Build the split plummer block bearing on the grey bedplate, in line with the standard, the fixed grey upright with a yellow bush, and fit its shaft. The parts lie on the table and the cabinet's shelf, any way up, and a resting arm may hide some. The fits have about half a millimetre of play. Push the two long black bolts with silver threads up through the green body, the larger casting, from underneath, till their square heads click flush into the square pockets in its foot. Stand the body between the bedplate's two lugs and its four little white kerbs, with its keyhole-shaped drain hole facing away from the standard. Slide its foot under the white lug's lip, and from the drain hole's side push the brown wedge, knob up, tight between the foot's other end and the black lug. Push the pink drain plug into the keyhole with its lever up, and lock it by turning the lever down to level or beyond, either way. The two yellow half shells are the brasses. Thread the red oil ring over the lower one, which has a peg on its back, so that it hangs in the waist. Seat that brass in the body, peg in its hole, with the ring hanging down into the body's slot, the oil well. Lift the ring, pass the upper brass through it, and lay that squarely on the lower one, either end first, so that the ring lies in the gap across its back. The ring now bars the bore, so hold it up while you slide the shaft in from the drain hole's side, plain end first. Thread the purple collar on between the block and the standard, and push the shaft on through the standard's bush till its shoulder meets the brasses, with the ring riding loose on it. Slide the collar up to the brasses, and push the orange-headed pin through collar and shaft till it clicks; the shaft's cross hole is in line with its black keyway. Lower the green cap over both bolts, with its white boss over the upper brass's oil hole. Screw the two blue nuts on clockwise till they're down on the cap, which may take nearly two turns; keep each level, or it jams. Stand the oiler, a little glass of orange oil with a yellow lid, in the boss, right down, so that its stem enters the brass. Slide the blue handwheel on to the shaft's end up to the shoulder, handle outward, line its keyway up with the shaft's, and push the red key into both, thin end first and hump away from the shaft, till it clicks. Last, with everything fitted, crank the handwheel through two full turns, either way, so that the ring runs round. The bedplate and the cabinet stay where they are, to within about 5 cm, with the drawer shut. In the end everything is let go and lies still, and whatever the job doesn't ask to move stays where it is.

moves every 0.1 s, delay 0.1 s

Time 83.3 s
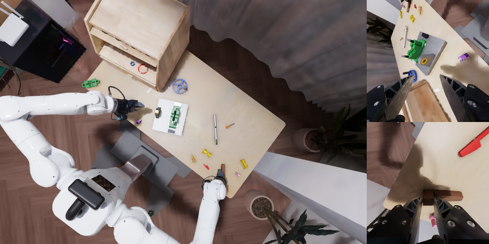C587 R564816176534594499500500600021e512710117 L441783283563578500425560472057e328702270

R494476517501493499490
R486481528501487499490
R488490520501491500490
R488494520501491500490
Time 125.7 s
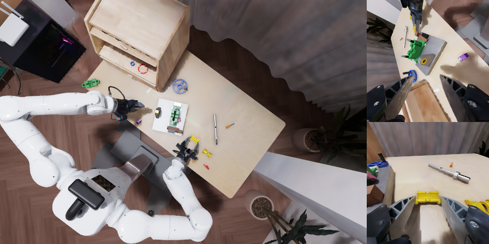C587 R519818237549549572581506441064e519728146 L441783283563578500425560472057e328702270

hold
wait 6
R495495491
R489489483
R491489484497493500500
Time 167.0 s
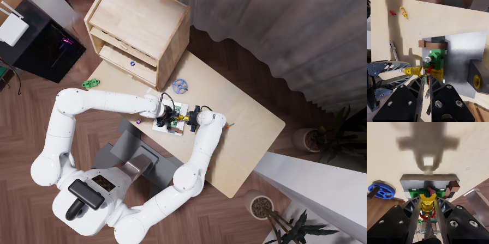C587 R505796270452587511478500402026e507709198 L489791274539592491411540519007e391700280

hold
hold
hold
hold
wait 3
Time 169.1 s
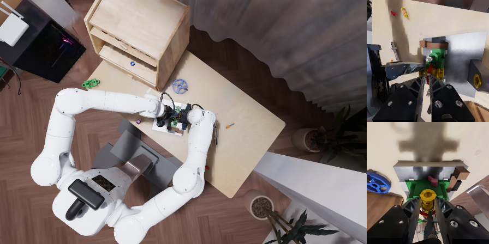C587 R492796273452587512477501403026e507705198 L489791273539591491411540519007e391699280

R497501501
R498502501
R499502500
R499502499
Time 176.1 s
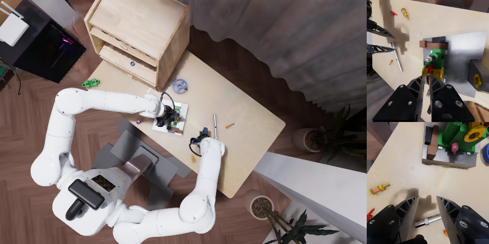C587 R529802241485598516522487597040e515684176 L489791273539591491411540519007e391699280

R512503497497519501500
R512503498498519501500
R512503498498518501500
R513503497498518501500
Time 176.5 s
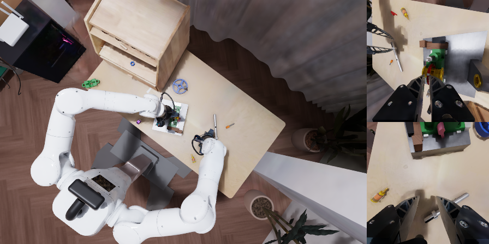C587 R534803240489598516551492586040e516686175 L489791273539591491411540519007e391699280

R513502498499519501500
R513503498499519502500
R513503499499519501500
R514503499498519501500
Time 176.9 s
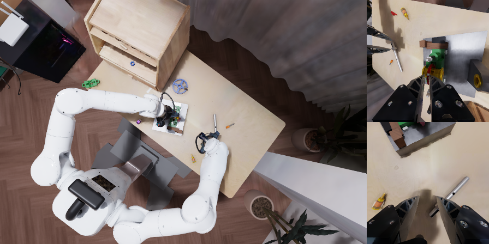C587 R539804239492598516573495568040e517689174 L489791273539591491411540519007e391699280

R514502499499519501500
R515503499499519501500e504510495
R514503499499519501500
R514503501500519501500
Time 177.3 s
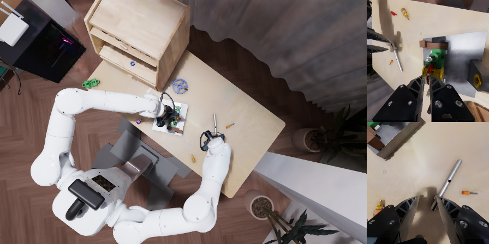C587 R544805238495599516588497548040e518691174 L489791273539591491411540519007e391699280

R515502500500519501500
R514502499499517501500
R512502499499514500500
R509502500500512500500
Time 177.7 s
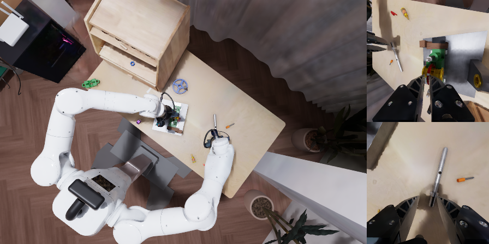C587 R550806238498599515597499525040e518694174 L489791273539591491411540519007e391699280

R504501501500506500500
R506501500500506500500
R507501500500509501500
R508502500499510501500
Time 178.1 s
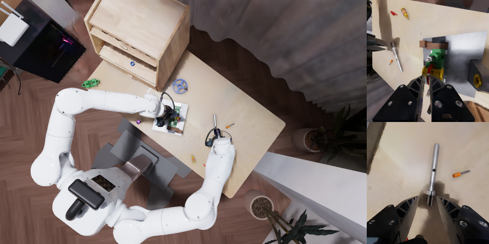C587 R552807237498599515599500511040e519696174 L489791273539591491411540519007e391699280

R508502500499509500500
R504501501500505500500e502505498
Re502503496
hold
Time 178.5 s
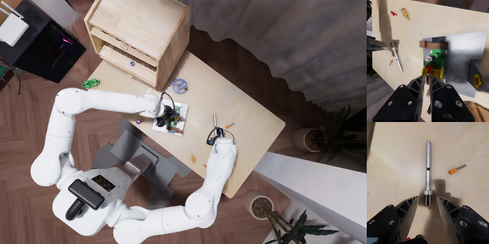C587 R553807238499599515600500505040e519697174 L489791273539591491411540519007e391699280

hold
R502500499
R502500499
hold
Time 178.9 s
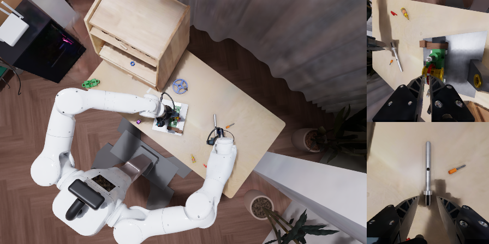C587 R554807238499599515600500505040e519698174 L489791273539591491411540519007e391699280

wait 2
R500510501
R500518503
R499519503
R499514504
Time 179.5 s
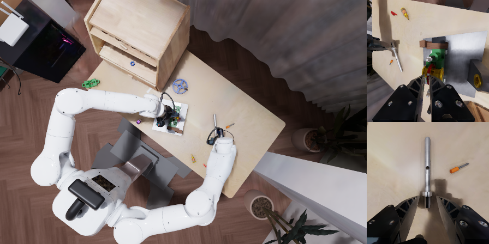C587 R554812238499599515600500505040e519701176 L489791273539591491411540519007e391699280

R499512503
R499510503
R499508502
R499507503
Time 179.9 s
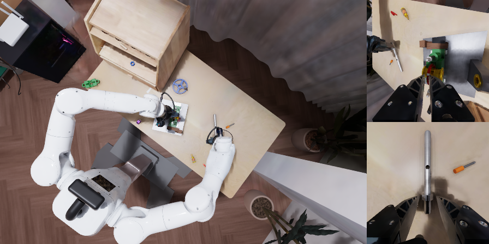C587 R554817238499599514600500505040e518705178 L489791273539591491411540519007e391699280

R499507503
R499507503
R499505503
R499502502
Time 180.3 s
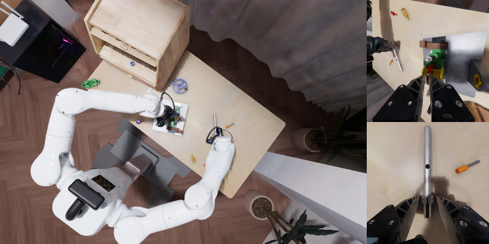C587 R554819239499599514600500505040e518706179 L489791273539591491411540519007e391699280

R499500502
R499500502
R499500502
R499500502
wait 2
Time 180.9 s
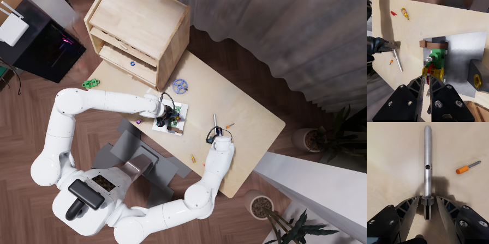C587 R554819239499599515600500505040e518707179 L489791273539591491411540519007e391699280

hold
R500500500500500500460
R500500500500500500460
R500500500500500500475
R500500500500500500475
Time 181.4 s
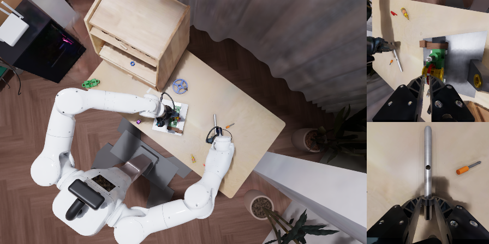C587 R554819239499599515600500505026e518705179 L489791273539591491411540519007e391699280

R500500500500500500475
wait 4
R500489500
R499478500
R498476505501493499490
R495481509501486499490
R492488510500484500490
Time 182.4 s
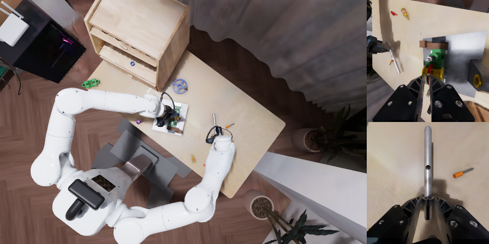C587 R551811242497599515598500518026e518701179 L489791273539591491411540519007e391699280

R492491512500483500490
R493493511500483500490
R493492511500483500490
R493492511500483499490
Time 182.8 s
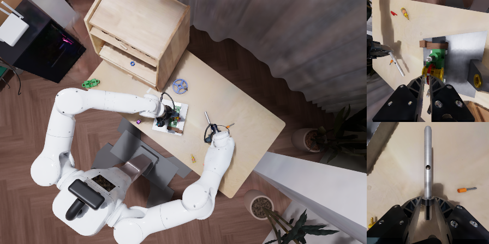C587 R548809246493599514592501540026e516699182 L489791273539591491411540519007e391699280

R493492512501483499490
R493493512501483500490
R494493511500483500490
R493493511500483499490
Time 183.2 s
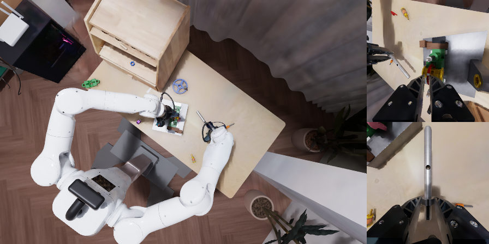C587 R543806252489599512576501565026e514699187 L489791273539591491411540519007e391699280

R493494511500483499490
R493493511500483500490e497504507
R493493512500483500490e497504507
R491494513501483500490
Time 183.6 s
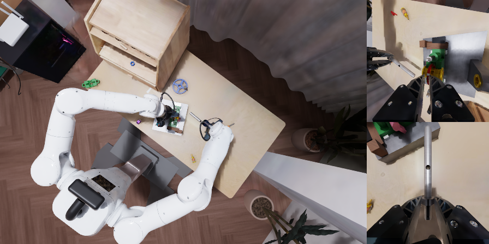C587 R540803256486599509557501582026e512699191 L489791273539591491411540519007e391699280

R491494513501483500490
R496496507500491500490
R497496506500492499490
R496496506500489500490
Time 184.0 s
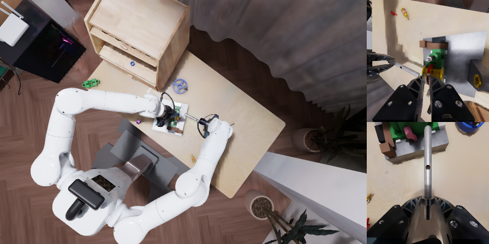C587 R537801259484599507541500591026e510700194 L489791273539591491411540519007e391699280

R495496507500489500490
R499498504500495499490
R498498504500495500490
R498497504500493500490
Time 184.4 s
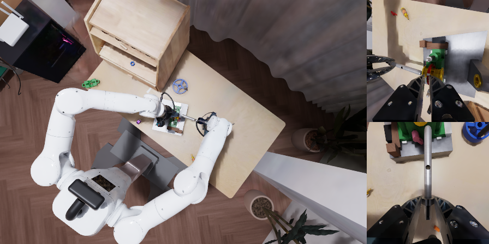C587 R536800261483598505531500595026e509701196 L489791273539591491411540519007e391699280

R497497506501492500490
R497497506501492500490
R498497504500495499490
R499498502
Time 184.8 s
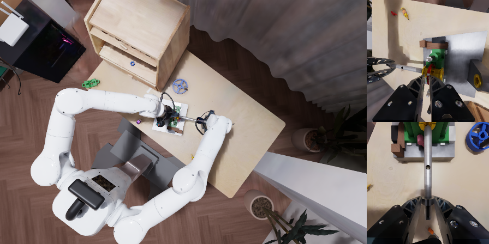C587 R534799263483598504523500597026e508701197 L489791273539591491411540519007e391699280

hold
hold
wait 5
R499500500 L500502499
R497500501500500501490 L500503499
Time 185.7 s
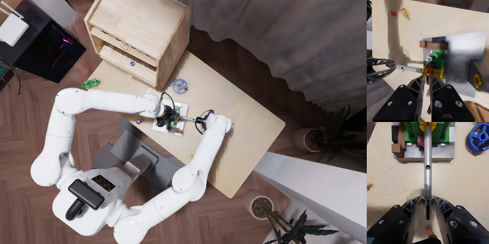C587 R534799263483599504523500597026e507701198 L489791273539591491411540519007e391700280

R496500501 L500505499
R494500502 L500505499
R492500502 L499505500
R492500502 L500505500
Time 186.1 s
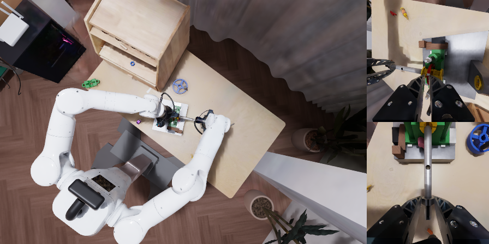C587 R532799264483598504523500597026e507700198 L488792273540591491411541519007e391700280

R491500502 L500504500
R490500502 L500502500
R489500503
R489500503
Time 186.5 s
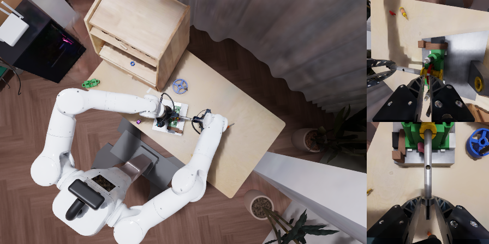C587 R529799264483598504523500597026e507699198 L488793273540591491411541519007e391701280

R489500503
R490500502
R491500502
R492499502
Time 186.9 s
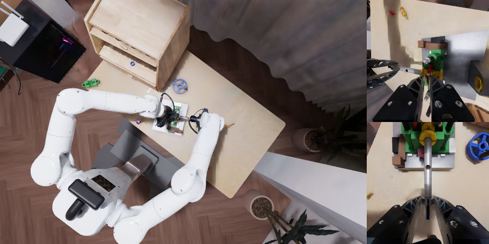C587 R525799265483598504523500597026e507697198 L488793273539591491411541519007e391701280

R492499502
R492500503
R494500502
R497500501
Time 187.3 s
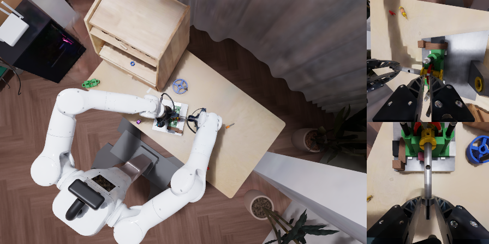C587 R523799266483598504522500597026e507697198 L488793273539591491411540519007e391701280

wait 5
L500500501
L499501501
hold
hold
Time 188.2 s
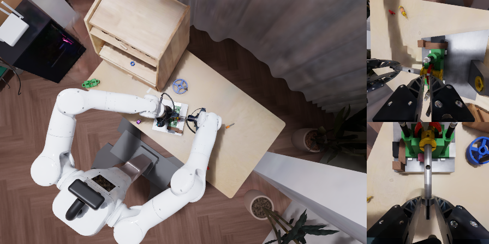C587 R523799266483598504523500597026e507697198 L488793273539591491411540519007e391701280

hold
hold
L499500500500500500514
L499500500500500500508
hold
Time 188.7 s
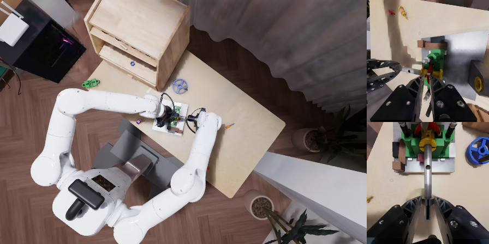C587 R523799266483598504523500597026e507697198 L488793273539591491411540519015e391701280

hold
hold
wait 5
L495489501
L491479502
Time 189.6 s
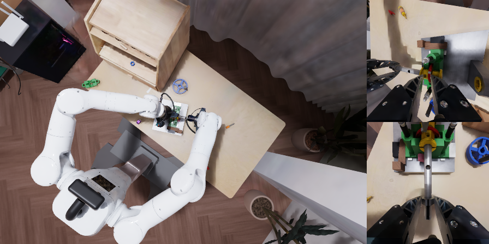C587 R523799266483598504523500597026e507697198 L486791274539592491410540519015e387700281

L482482501494495500500
L475490498488492499500
L471498499486490500500
L472502496484490500500
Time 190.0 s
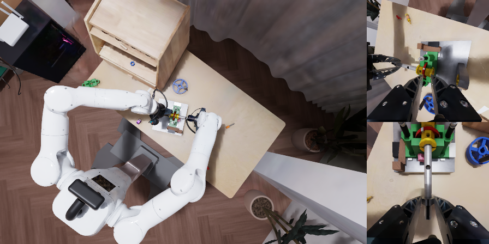C587 R523799266483598504523500597026e507697198 L476787274541589481409542501015e376699283

L471505496484490500500
L471505498485490500500
L471507497485490500500
L470509497484489500500
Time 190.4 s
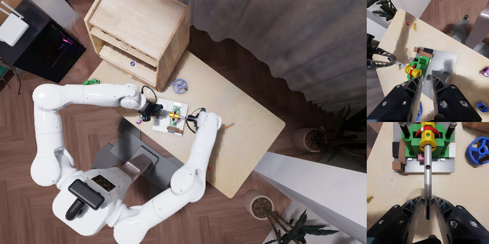C587 R523799266483598504523500597026e507697198 L464790273545583468411540478015e363703283

L470511497484489500500
L470512497485490500500
L470513497485490500500
L470514498484489500500
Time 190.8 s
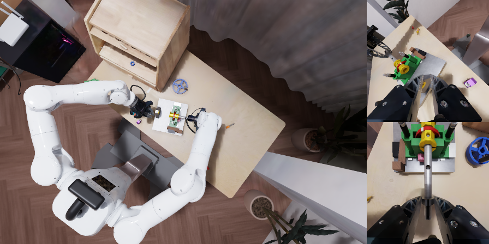C587 R523799266483598504523500597026e507697198 L453794272551576459416534459015e353707282

L470515498484489500500
L470516500485489501500
L470518500485489501500
L470519500485489500500
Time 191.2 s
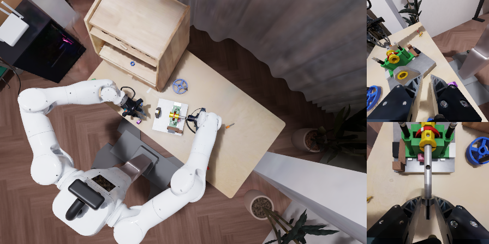C587 R523799266483598504523500597026e507697198 L439801271559564450425520437015e343712279

L472520500486490501500
L476518500488492501500
L481514500491493500500
L489508501495496501500
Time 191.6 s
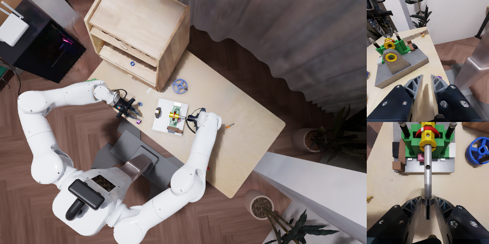C587 R523799266483598504523500597026e507697198 L431806271564556448432510427015e339716277

L491506501496497501500
L492507501495496500500
L490508500495497500500
L492506500496497500500
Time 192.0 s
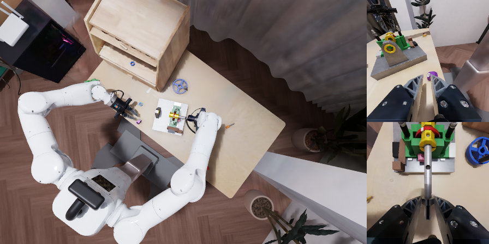C587 R523799266483598504523500597026e507697198 L427809271567553447436504424015e338717276

L494505500497497500500
L493505500497498500500
L494505501497498500500
L494505501497498500500
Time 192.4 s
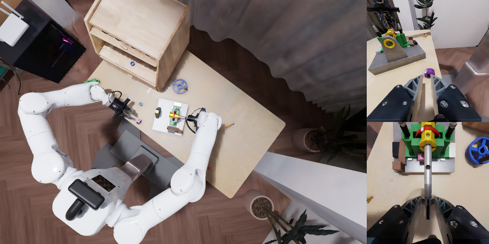C587 R523799266483598504523500597026e507697198 L425811271568551447438502422015e338718276

L496504500
L498502500
hold
hold
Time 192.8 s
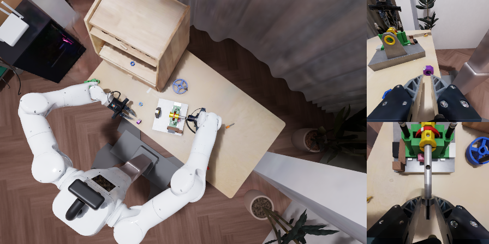C587 R523799266483598504523500597026e507697198 L424812271569550447439501421015e338720276

hold
L505504496497500497531
L509507493495500494531
L509510493495500493518
L509509495495499493500
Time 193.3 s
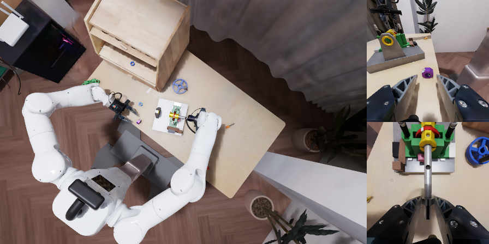C587 R523799266483598504523500597026e507697198 L427814269572541445439501421044e341723276

L505506497497500497500
L505504497499500498500
L508503498499500497500
L507504496498500497500
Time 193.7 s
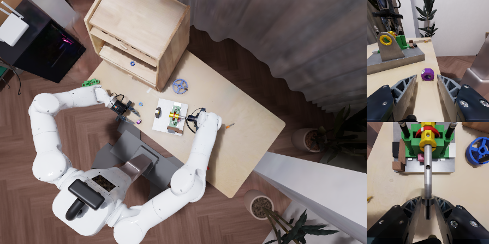C587 R523799266483598504523500597026e507697198 L429816267574535443439500421045e345728276

L504502499e499509497
L504502498e497507496
L506501499
L506502497
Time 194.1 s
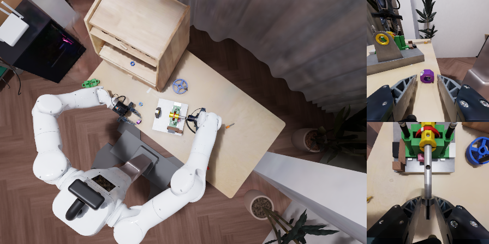C587 R523799266483598504523500597026e507697198 L431817266575534443439501420045e346730276

L506502496
L504500497
L502500499
hold
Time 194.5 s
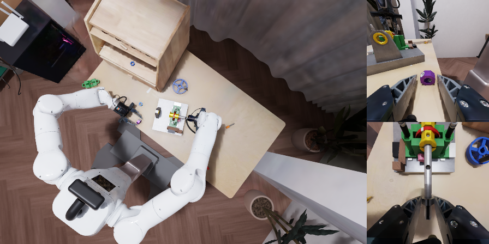C587 R523799266483598504523500597026e507697198 L432818265575534443439501421045e346731276

hold
hold
L501499500500500500460
L501500500500500500460
L501500500500500500469
